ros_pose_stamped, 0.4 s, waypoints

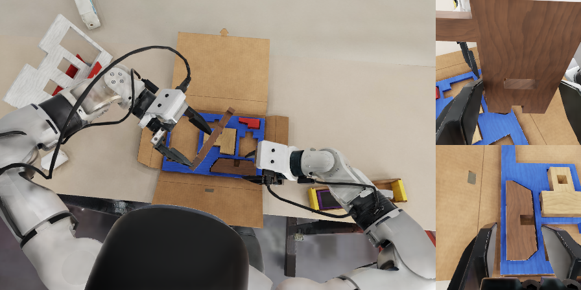R 237 -57 46, -5 75 -66, 99 9 4, 41. L 231 43 150, -34 -84 -43, -94 34 8, 64. Camera 83 -21 684, 29 6 -96, 19 -98 0
right_pose: {position: {x: 0.2375, y: -0.0570, z: 0.0459}, orientation: {x: -0.607, y: -0.679, z: -0.290, w: 0.294}}
right_gripper: {position: 0.0408}
left_pose: {position: {x: 0.2312, y: 0.0430, z: 0.1505}, orientation: {x: 0.503, y: -0.680, z: 0.278, w: 0.454}}
left_gripper: {position: 0.0636}

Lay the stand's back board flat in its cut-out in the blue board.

right_pose: {position: {x: 0.2390, y: -0.0515, z: 0.0761}, orientation: {x: -0.547, y: -0.720, z: -0.386, w: 0.182}}
right_gripper: {position: 0.0536}
left_pose: {position: {x: 0.2329, y: 0.0199, z: 0.1526}, orientation: {x: 0.460, y: -0.726, z: 0.277, w: 0.429}}
left_gripper: {position: 0.0224}
